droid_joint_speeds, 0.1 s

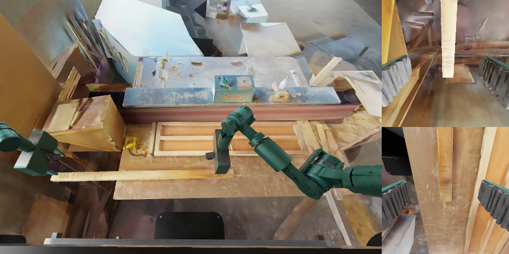R joints -69 94 62 -79 7 99 -47, 358 -119 172, 0 0 -100, 100 1 0, 80. L joints 81 40 -59 -91 -49 75 53, 347 582 173, 1 0 -100, -100 -2 -1, 80. Torso joints 216. Base. Camera 63 -1 940, 53 0 -85, 1 -100 1

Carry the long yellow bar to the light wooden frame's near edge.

[0.00, 0.00, 0.00, 0.00, 0.00, 0.00, 0.00, 0.00, 0.00, 0.00, 0.00, 0.00, 0.00, 0.00, 0.00, 0.00, -0.068, 0.000, 0.000, 0.00]
